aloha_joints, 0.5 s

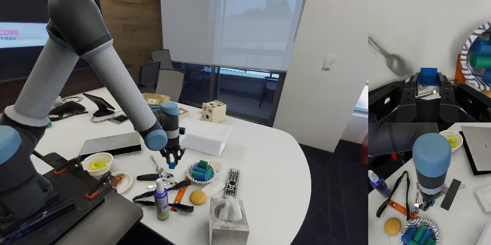R joints -217 -52 118 -157 -90 -51, 492 -209 89, 0 0 -100, 24 -97 0, 28. Camera -66 -618 658, 76 46 -46, 51 -86 -1
[-3.796, -0.905, 2.067, -2.736, -1.572, -0.896, 0.33]

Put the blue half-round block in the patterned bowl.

[-3.904, -0.782, 1.705, -2.496, -1.571, -0.964, 0.00]
